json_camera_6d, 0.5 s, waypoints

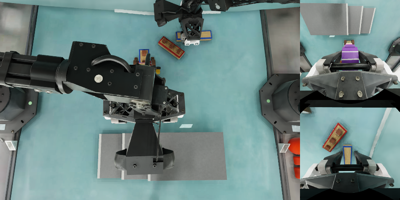R 129 -235 721, -1 22 98, -6 -97 22, 44. L -13 27 463, -2 23 97, -100 2 -3, 56. Camera 668, 1 -21 -98
{"right": {"position": [0.129, -0.235, 0.721], "rotation": [-0.998, 0.055, -0.027, -0.060, -0.974, 0.216], "gripper": 0.044}, "left": {"position": [-0.013, 0.027, 0.463], "rotation": [0.026, 0.974, -0.225, -0.999, 0.021, -0.025], "gripper": 0.056}}

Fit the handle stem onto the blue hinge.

{"right": {"position": [0.133, -0.236, 0.722], "rotation": [-0.998, 0.059, -0.019, -0.061, -0.975, 0.215], "gripper": 0.000}, "left": {"position": [-0.012, 0.028, 0.463], "rotation": [0.026, 0.974, -0.224, -0.999, 0.020, -0.027], "gripper": 0.015}}
